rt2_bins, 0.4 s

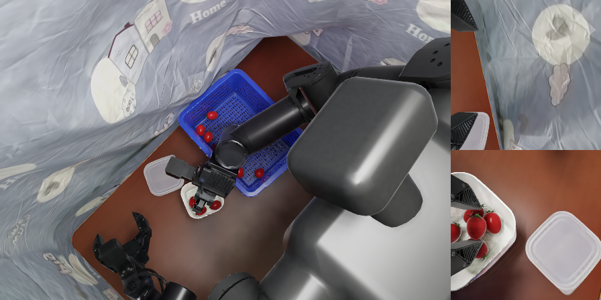R 255 137 60, 5 24 -97, 35 -91 -21, 43. L 372 342 174, 79 -20 -58, -24 -97 1, 103. Camera 122 172 1273, 15 -16 -98, -73 -68 0

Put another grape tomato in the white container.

0 138 108 184 120 122 114 147 128 128 128 128 128 128 0
